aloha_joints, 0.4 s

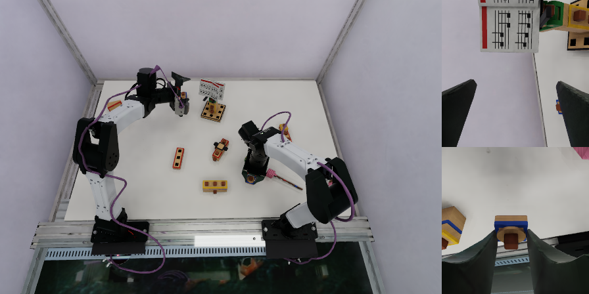R joints 29 85 55 -58 -1 48, 179 -174 70, 1 1 -100, -33 -94 -2, 30. L joints -14 117 85 4 48 93, 527 73 180, 40 -87 -30, -40 13 -91, 87. Camera -154 -36 928, 48 -3 -88, -2 -100 2
[-0.245, 2.039, 1.485, 0.076, 0.845, 1.629, 1.00, 0.507, 1.492, 0.955, -1.017, -0.013, 0.844, 0.35]

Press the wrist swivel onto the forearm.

[-0.221, 1.983, 1.465, 0.027, 0.901, 1.678, 1.00, 0.377, 1.496, 1.189, -1.173, 0.057, 0.614, 0.00]
